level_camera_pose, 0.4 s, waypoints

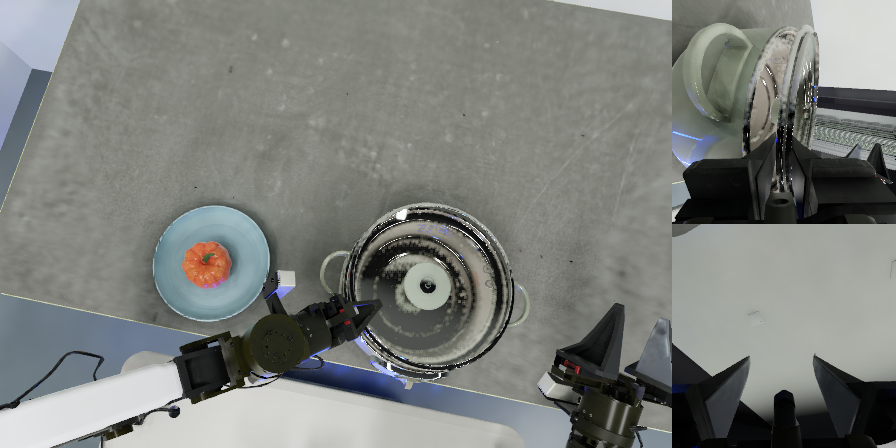R 335 531 16, 31 -24 92, -90 -37 21, 67. L 50 664 40, 83 43 36, 39 -90 17, 9. Camera 813, 0 97 23, 100 0 0
R584633254531476592410463521067 L512666260583543536539410517009

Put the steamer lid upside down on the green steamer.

R584633254532476592410462521066 L513666260577554534549416521020
